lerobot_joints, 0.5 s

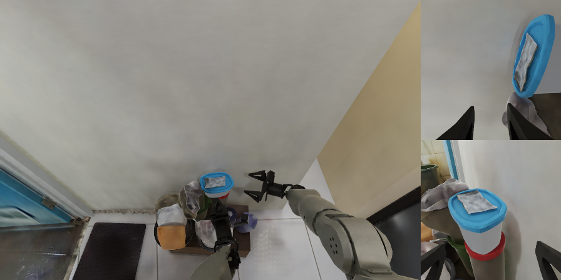R joints -33 -7 3 6 -3 46 75, 604 -113 593, 32 94 -11, 94 -32 -6, 89. L joints -6 9 -41 -75 -50 37 -39, 489 33 651, 99 15 -7, -4 -17 -98, 32. Torso joints -326. Base. Camera 157 59 1464, 63 0 -78, 0 -100 -1
{"right_j1.pos": -33.2, "right_j2.pos": -6.7, "right_j3.pos": 3.2, "right_j4.pos": 6.3, "right_j5.pos": -3.3, "right_j6.pos": 45.5, "right_j7.pos": 74.9, "right_grip.pos": 99, "left_j1.pos": -6.1, "left_j2.pos": 9.2, "left_j3.pos": -41.1, "left_j4.pos": -74.8, "left_j5.pos": -50.3, "left_j6.pos": 37.4, "left_j7.pos": -39.1, "left_grip.pos": 36, "t1.pos": -325.5, "forward.pos": 0.0, "left.pos": 0.0, "turn_left.pos": 0.0}

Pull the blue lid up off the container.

{"right_j1.pos": -34.4, "right_j2.pos": -6.3, "right_j3.pos": 2.3, "right_j4.pos": 6.5, "right_j5.pos": -4.3, "right_j6.pos": 45.6, "right_j7.pos": 81.1, "right_grip.pos": 99, "left_j1.pos": -6.8, "left_j2.pos": 9.2, "left_j3.pos": -40.8, "left_j4.pos": -77.1, "left_j5.pos": -55.1, "left_j6.pos": 40.0, "left_j7.pos": -35.8, "left_grip.pos": 35, "t1.pos": -371.5, "forward.pos": 0.0, "left.pos": 0.0, "turn_left.pos": 0.0}
